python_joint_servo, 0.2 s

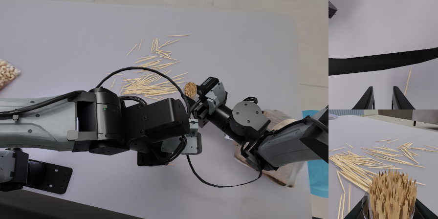R joints 54 131 45 78 -1 0, 294 15 38, 56 81 -14, 82 -57 0, 38. L joints -69 100 67 -40 1 9, 131 46 65, 9 -29 -95, -98 -20 -3, 20. Camera 47 -9 550, 34 16 -93, 19 -98 -10
right.servo_j([0.949, 2.288, 0.781, 1.363, -0.019, 0.001])
right.gripper.move(0.038)
left.servo_j([-1.208, 1.737, 1.178, -0.701, 0.020, 0.160])
left.gripper.move(0.020)

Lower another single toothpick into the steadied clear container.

right.servo_j([0.950, 2.274, 0.776, 1.336, -0.017, 0.000])
right.gripper.move(0.031)
left.servo_j([-1.304, 1.948, 1.374, -0.908, -0.005, 0.232])
